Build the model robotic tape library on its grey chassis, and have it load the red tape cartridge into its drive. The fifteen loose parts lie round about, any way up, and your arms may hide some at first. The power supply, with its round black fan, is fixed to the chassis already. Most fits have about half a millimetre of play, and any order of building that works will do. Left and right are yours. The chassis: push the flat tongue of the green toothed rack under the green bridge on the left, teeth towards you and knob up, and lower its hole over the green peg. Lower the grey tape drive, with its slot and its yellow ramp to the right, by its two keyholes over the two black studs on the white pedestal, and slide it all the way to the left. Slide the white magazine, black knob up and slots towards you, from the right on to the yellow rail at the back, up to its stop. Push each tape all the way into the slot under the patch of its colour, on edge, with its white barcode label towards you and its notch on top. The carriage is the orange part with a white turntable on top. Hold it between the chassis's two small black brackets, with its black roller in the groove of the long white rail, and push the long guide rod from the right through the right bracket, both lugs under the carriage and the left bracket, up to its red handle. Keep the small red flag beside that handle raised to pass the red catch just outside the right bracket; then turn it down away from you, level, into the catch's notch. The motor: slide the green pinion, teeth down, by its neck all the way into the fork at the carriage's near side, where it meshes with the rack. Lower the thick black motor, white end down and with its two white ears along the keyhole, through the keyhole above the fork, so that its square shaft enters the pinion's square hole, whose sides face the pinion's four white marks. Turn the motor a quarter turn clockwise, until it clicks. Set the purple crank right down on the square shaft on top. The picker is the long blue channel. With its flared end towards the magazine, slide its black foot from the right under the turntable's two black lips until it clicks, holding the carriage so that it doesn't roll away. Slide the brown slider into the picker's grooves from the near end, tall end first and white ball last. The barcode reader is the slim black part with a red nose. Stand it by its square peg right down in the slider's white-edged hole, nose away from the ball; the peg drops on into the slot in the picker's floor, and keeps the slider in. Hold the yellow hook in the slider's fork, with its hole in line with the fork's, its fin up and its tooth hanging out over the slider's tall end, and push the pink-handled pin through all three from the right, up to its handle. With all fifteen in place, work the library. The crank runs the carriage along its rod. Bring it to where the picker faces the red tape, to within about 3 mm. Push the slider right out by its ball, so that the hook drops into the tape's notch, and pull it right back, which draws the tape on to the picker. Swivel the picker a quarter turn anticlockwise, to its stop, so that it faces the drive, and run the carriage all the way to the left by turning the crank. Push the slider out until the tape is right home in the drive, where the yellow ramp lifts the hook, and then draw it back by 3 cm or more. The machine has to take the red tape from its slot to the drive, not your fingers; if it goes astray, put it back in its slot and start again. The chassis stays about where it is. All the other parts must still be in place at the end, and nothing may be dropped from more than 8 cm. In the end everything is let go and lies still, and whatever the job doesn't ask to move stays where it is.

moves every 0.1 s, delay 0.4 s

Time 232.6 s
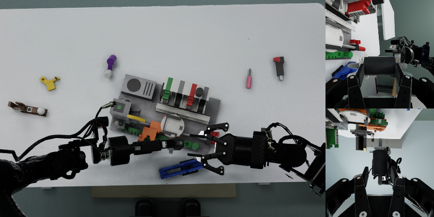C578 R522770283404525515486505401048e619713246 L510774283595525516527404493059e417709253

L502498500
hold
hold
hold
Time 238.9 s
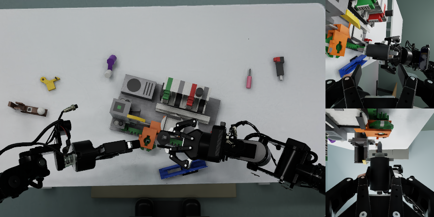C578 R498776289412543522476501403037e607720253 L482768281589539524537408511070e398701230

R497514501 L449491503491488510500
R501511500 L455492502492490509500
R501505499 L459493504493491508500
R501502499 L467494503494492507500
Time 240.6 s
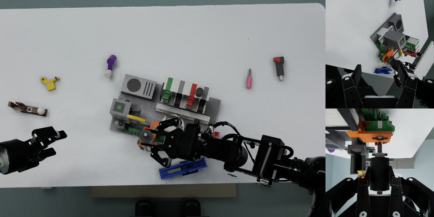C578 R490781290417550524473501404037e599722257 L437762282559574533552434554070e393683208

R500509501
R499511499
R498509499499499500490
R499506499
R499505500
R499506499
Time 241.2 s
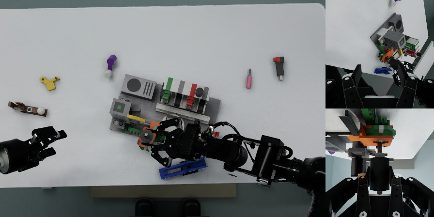C578 R491784291417550525472501404037e598723257 L437762282559574533552434554070e393683208

R499507499
R499507499
R499504499
hold
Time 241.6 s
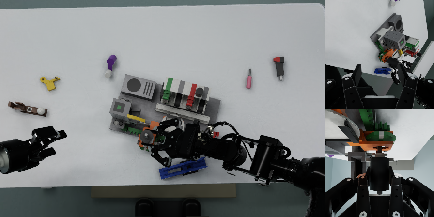C578 R491787291417550523473500404037e597725257 L437762282559574533552434554070e393684208

hold
hold
R499503500
R500506501
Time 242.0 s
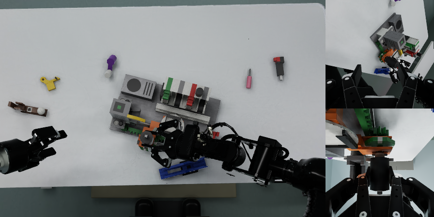C578 R490789290417550523473500404037e596726257 L437762282559574533552434554070e393684208

R500505500
R500506500
R500507500
R500506500
R500502500
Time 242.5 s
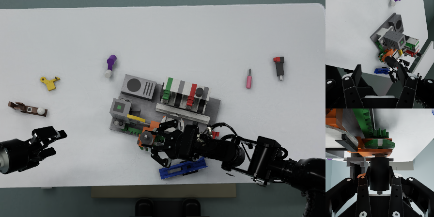C578 R490790290417550523473500404037e596727256 L437762282559574533552434554070e393684208

hold
hold
hold
R501501501500507500490
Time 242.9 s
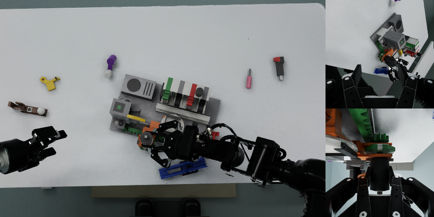C578 R490792290417550523473500404037e595728256 L437762282559574533552434554070e393684208

R501500501500514499490
R502500501500516499490
R502500501500516500490
R501500501500516501490
R501500501499517500490
R501500501499517500490
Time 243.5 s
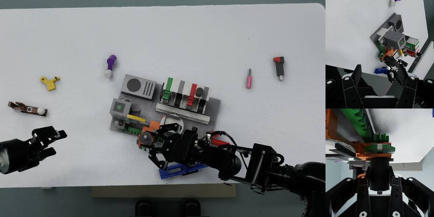C578 R490792291422551536459501409037e595731254 L437762282559574533552434554070e393684208

R501500501500516500490
R501500501500516500490
R500500501500516500490e486530472
R500500500500510500490e492523476
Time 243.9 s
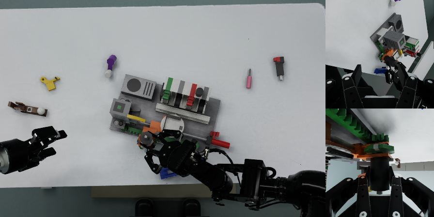C578 R491792292432551554438501421037e593737249 L437762282559574533552434554070e393684208

R501502499499504501490
hold
hold
hold
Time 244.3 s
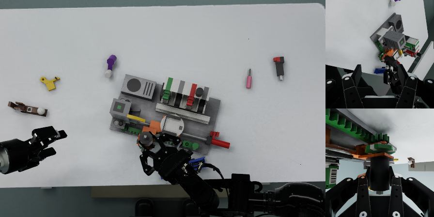C578 R492792292444551566424501435037e589744244 L437762282559574533552434554070e393684208

hold
R501500501500500500514
R501500501500500500514
R501500501500500500512
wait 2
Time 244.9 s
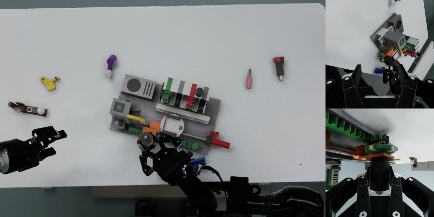C578 R491792292444550566424501435038e589746242 L437762282559574533552434554070e393684208

hold
hold
R504495494
R509491488
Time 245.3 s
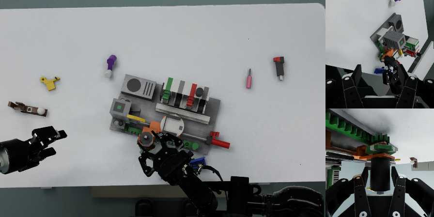C578 R492792292444550566424501435050e590746241 L437762282559574533552434554070e393684208

R512490485e515511475
R514492485e514510473
R509497489
R503501495
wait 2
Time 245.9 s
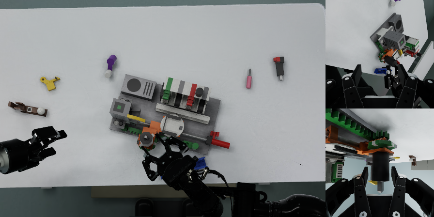C578 R496788288444550566424501435050e593748236 L437762282559574533552434554070e393684208

hold
R510497501498502502500 L507499500500503503481
R520495503495504505500 L515498501499506506481
R536492506492507508500 L530498503499511509488
R548490508491508510500e538490471 L539499504499515512500
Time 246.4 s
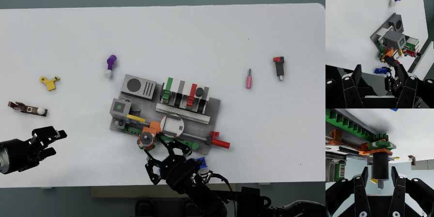C578 R497788287444550566424501435050e597748232 L437762282559574533552434554070e393684209

R556489510490509510500e541485467 L546501504499517514500
R559492508488510510500 L548503505499518515500
R558489509489510510500 L550505503498519515500
R559489510490510510500 L549507503498519515500
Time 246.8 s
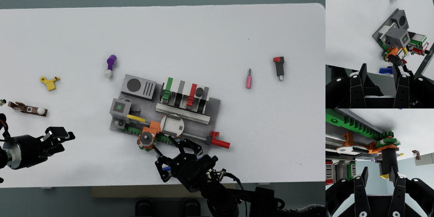C578 R509783289443549566420485442050e606745227 L446762283552582524567444548052e395684216

R558489510490510510500 L547507507500519517500
R559490509489510510500 L546509508500518517500
R559489509489510510500 L544513505499518516500
R560490510489510509500 L541515505499517515500
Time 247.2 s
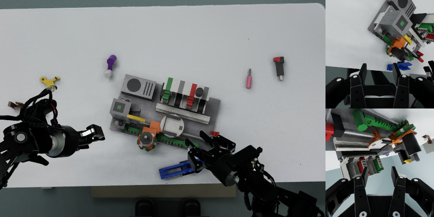C578 R532778293443550565418462458050e621734217 L464766284536593510587463532052e405681236

R560490510489510509500 L536516503499515514500
R560490510489510510500 L531515502499514512500e568495517
R558491510490510509500 L524515501499511510500
R557491509490510509500 L520515502500508508500
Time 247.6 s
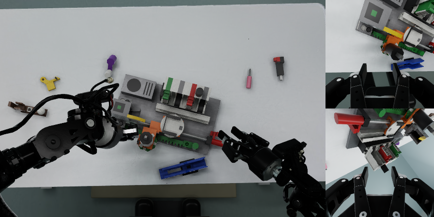C578 R555773297443550565422441477050e631719210 L481771287516599503598484511052e430673255

R550491508491508508500 L511516499499504504500
R545493508492508507500 L503516498e521502501
R536493506493506506500 L499509499e518495497
R530495505494505504500
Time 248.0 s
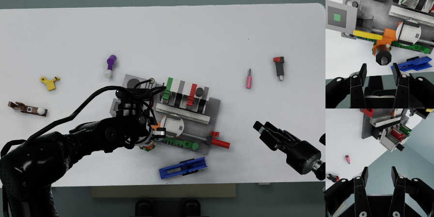C578 R578768300443550565432426497050e635705207 L492777288502600501600498496052e452672261

R522495505496504503500
R515495504498503503500
R508497503 Le510494496
R503499502 Le510494496
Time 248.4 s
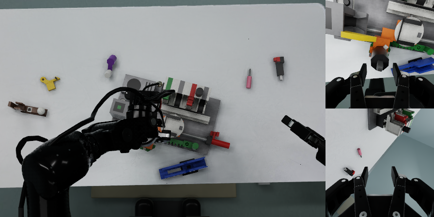C578 R593766302444552564440421511050e635699207 L493781288501600500600499495052e459673261

hold
hold
hold
hold
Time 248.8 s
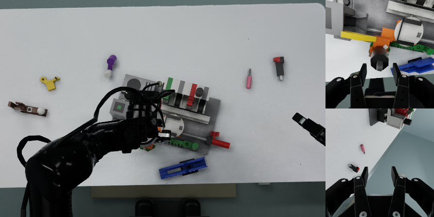C578 R597765303444552565442420514050e635698207 L493781288501600500600499495052e461672261

hold
hold
hold
hold
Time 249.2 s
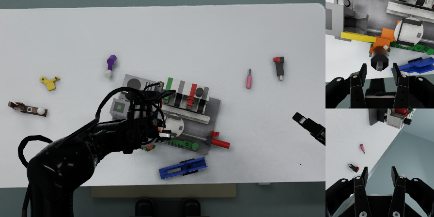C578 R597765303444552565442420514050e635699207 L493781288501600500600499495052e461672260

hold
L500506500
L500511500
L499512500
L499510500
L499508500
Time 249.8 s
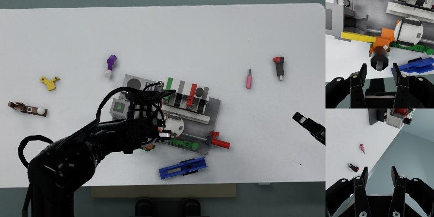C578 R597765303444551565442419514050e635699207 L493781288502600500600498495052e462672260

L499508499e506503500
L499508500e506503501
L500507500
L500506500
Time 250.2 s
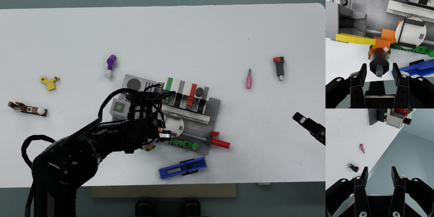C578 R597765303444552565442419514050e635699207 L493785288501600500600499495052e463674261

L500503500501500501460
L500501501501500500460
L499501499500501500461
L499501499500500500463
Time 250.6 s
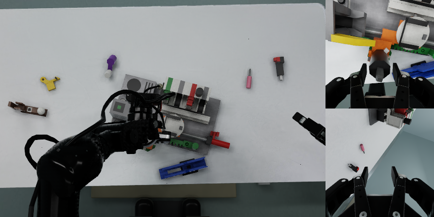C578 R597765303444552565442419514050e635699207 L493788288501600500600499495052e464676262

L499501499500500500463
L499501499500500500463
hold
hold
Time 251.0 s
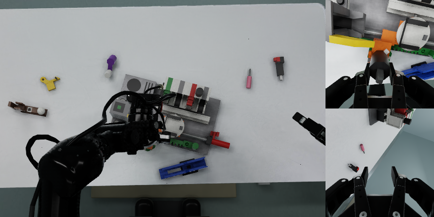C578 R597765303444552565442419514050e635699207 L493788288501600501600499495037e464676262

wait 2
L499500500500507500490
L500500500500514500490
L500500500500516500490
L499500500500516500490
L499500500500515500490e489505503
L499500500500515500490e486507504
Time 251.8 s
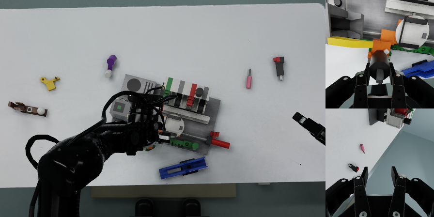C578 R597765303444552565442419514050e635699207 L493788288501600501599499484037e464676262

L499501500499515499490
L499501500499515499490
L500500500500515500490
L500500500500515500490e488508503
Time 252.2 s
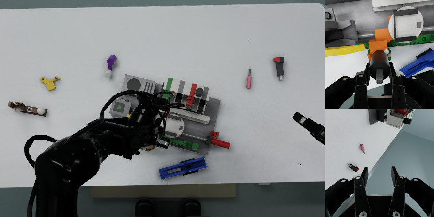C578 R597765303444552565442419514050e635699207 L493788288501600501592500461037e462677262

L500500500500516500490e485509504
L499501500500514499490
L499501500500515499490
L499500500499515500490
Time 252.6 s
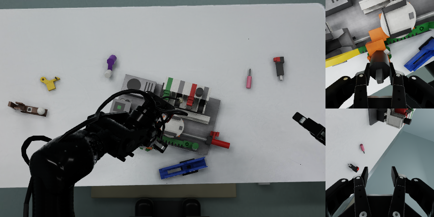C578 R597765303444552565442419514050e635699207 L493788288501600500580500440037e459679263

L499500500499515500490
L500501500500515500490
L500501500500515500490
L500500500500516500490
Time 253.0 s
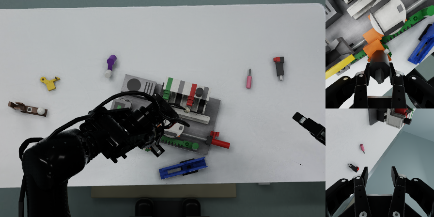C578 R597765303444552565442419514050e635699207 L493788288501600500564499423037e456681264

L500500500500509500490
hold
hold
hold
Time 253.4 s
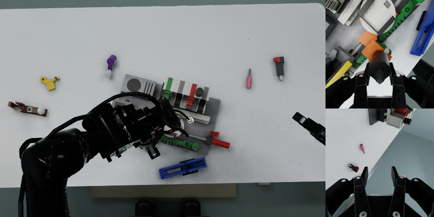C578 R597765303444552565442419514050e635699207 L493788289501600499544499410038e455681264

L500501500500500499514
L500501500500500499507
L500500500500500500505
hold
hold
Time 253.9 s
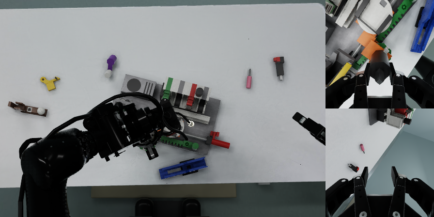C578 R597765303444552565442419514050e635699207 L493788289501600499543499410038e455682264

hold
L500489500
L500477500
L500472501
L500472501
L500483501e504483493
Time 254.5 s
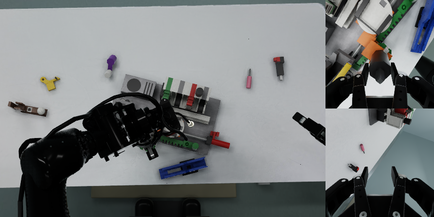C578 R597765303444552565442419514050e635699207 L493787288501600499543499410044e454680264

L500494501e506490496
hold
hold
hold
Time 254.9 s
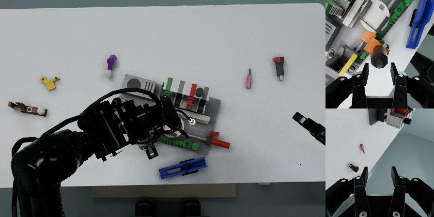C578 R597765303444552565442419514050e635699207 L493777288502600499543499410044e454674262

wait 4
R489502498498501499500 L491492501500498500500
R478503496496503498500 L483484502501496500500
R461505492492505498500 L467474506503492499500
R451508490489507497500 L456469508504490499500e473469478
R448507492486508496500 L448469510505488499500e471469474
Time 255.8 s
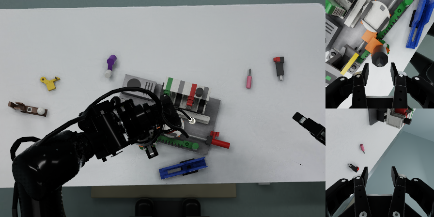C578 R596765303445553565442420516050e635699207 L492776288501600499543499410044e453670260

R450507494483511495500 L446470510506487499500
R458506498481513495500 L443477510505486499500
R464507499479514495500 L442482510505486498500
R470507499479515495500 L442490508505486498500
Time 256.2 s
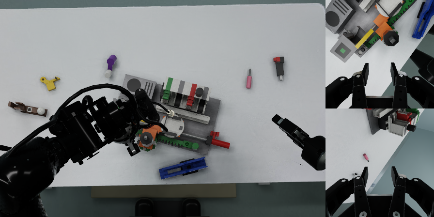C578 R581770300457567561441429537050e635701211 L475766290501600503554502416044e443663254

R484509499476518489500e465434586 L444496507505486498500e475497480
R485512494475521486500e451437586 L451503506504488498500e482500486
R481513488474522483500e438445582 L457505507504490499500
R471512482478518483500e431463570 L464508505503492499500
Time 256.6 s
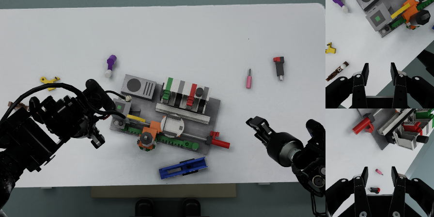C578 R567777296469584545447446565050e629706227 L451759294501599511569507428044e429658245

R459509480485511488500e426469554 L470511503502493499500
R450512474489506494500 L479510503501495500500
R453512476492504495500 L483508502501496500500
R456510477495502496500 L490504502
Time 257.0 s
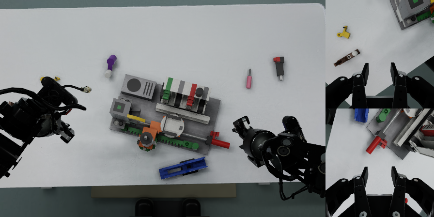C578 R559784289491598517464481591050e613692252 L433761296501599516579509439044e421659240

R460510477496502497500e440491508 L495501500
R469511482497501498500 L498500501
R476513487498500498500 L498500501
R488516491e476506501
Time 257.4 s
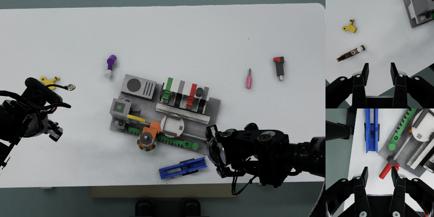C578 R540789277498600502473497596050e586683266 L427764297501599517582509444044e418661239

R497517496
R501509500
R500503499e496499500
hold
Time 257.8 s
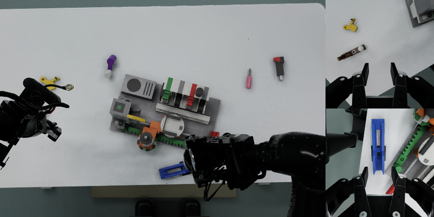C578 R529794271500600498475502597050e571683268 L427764297501599517582509444044e418661239

hold
hold
hold
R500513501
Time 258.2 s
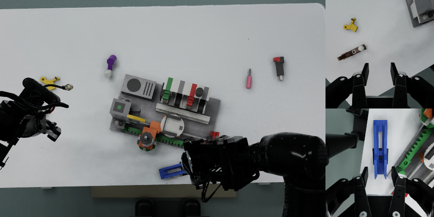C578 R530796270500600498475502597050e568685268 L427764297501598517582509444044e418661239

R500522501
R501521497
R500517497e488506499
R500515499e487504499
R500512501
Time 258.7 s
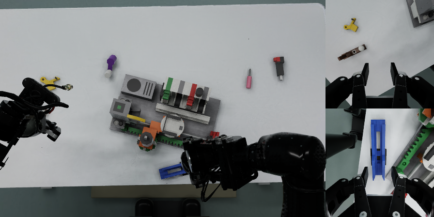C578 R530800271500600499475501597050e566686268 L427764297501598517582509444044e418661239

R500510500
R500509498
R500508499
R500508499
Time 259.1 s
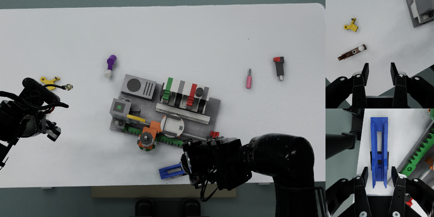C578 R530806271500600499475501597050e563690268 L427764297501598517582509444044e418661239

R500508499
R500507499
R500504499500500500460
R500502499500500500460
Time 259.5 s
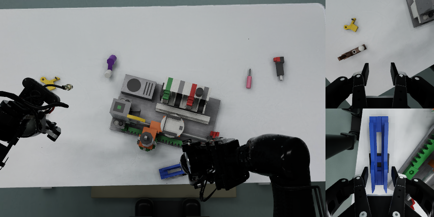C578 R530810271501600499475501597050e562693268 L427764297501598517582509444044e418661239

R500501499500500500463
R500501499500500500468
R500501499500500500468
R500501499500500500468
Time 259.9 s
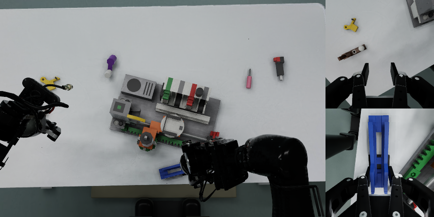C578 R530811271501600499475501597033e562694268 L427764297501598517582509444044e418661239

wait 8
R500491499
R500480499
R500469501
R501465502
R501478502
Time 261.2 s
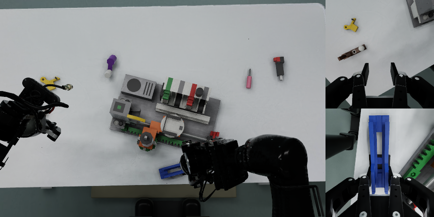C578 R530810270501600499475501597033e562692268 L427764297501598517582509444044e418661239

R501492502
R501499499e497496499
hold
hold
